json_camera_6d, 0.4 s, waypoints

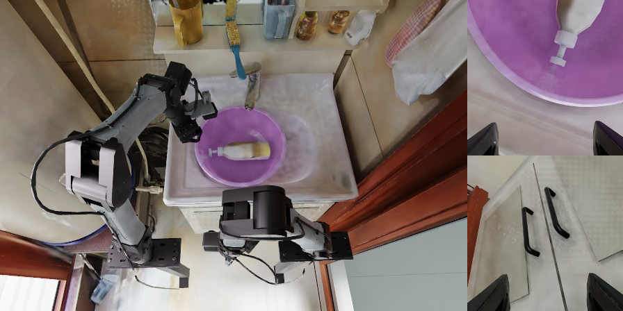R 45 261 967, 18 5 98, -76 -63 17, 55. L -128 -78 859, 22 32 92, 43 82 -38, 67. Camera 847, -1 -46 -89
{"right": {"position": [0.045, 0.261, 0.967], "rotation": [-0.627, 0.776, 0.072, -0.758, -0.629, 0.174], "gripper": 0.055}, "left": {"position": [-0.128, -0.078, 0.859], "rotation": [0.878, -0.476, -0.043, 0.425, 0.819, -0.385], "gripper": 0.067}}

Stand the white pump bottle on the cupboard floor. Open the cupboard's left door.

{"right": {"position": [0.058, 0.268, 1.025], "rotation": [-0.274, 0.961, 0.030, -0.954, -0.276, 0.117], "gripper": 0.052}, "left": {"position": [-0.094, -0.063, 0.897], "rotation": [0.949, -0.287, -0.130, 0.207, 0.879, -0.430], "gripper": 0.059}}
